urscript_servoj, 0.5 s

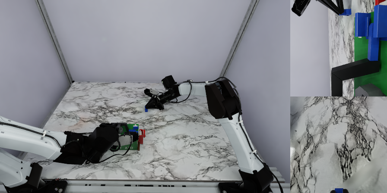R joints 29 142 109 -27 -53 -49, 428 -18 55, -10 85 -52, 100 8 -6, 7. L joints -75 82 34 10 -53 54, 217 115 141, 90 -25 -35, -36 1 -93, 9. Camera -175 -1 643, 76 0 -65, 1 -100 1
servoj([0.5031, 2.4827, 1.9085, -0.4660, -0.9210, -0.8510]) # right
rq_move(236) # right
servoj([-1.3061, 1.4236, 0.6008, 0.1718, -0.9334, 0.9342]) # left
rq_move(230) # left

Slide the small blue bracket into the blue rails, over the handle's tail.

servoj([0.5850, 2.2133, 1.7607, -0.4580, -0.8553, -0.7481]) # right
rq_move(255) # right
servoj([-1.3566, 1.5796, 0.4798, 0.7218, -1.0869, 1.1860]) # left
rq_move(255) # left
